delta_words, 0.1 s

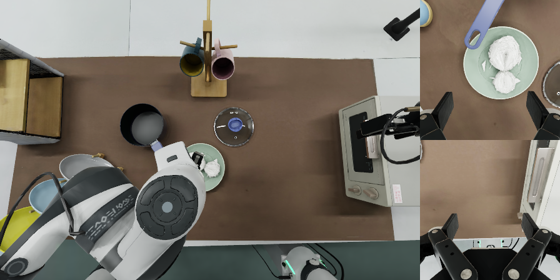R 409 427 63, 2 99 -13, 100 -2 -1, 88. L -60 546 -45, -3 100 1, 40 0 92, 88. Camera 749, 0 99 12, 100 0 0

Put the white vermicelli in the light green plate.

L left 29 up 13 near 31 tipnear 1 cw 1 tipright 2 open 1
